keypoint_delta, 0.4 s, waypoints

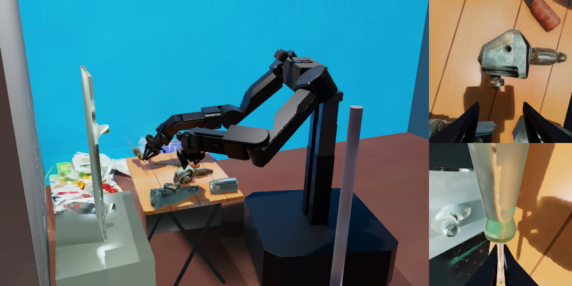R -327 763 1872, -62 72 -33, 61 70 37, 7. L -105 710 1674, -13 90 42, 83 -13 55, 52. Camera 817, 0 34 94, 100 0 0

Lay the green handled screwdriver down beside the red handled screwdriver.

R509529484506507504498497498 L500500500504500502496501497
